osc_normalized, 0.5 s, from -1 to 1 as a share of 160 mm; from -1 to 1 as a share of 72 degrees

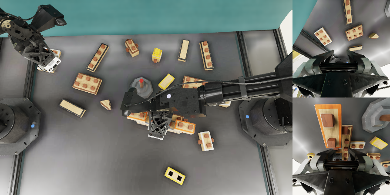R 4 -69 44, -2 -4 -100, 96 -28 -1, 45. L 182 297 146, 2 -1 -100, -65 -76 -1, 50. Camera -120 -7 704, 29 -2 -96, -3 -100 1

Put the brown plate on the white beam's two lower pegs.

[-0.005, 0.039, 0.070, 0.019, 0.004, 0.000, -1.00, 0.000, 0.000, 0.000, 0.000, 0.000, 0.000, -0.65]
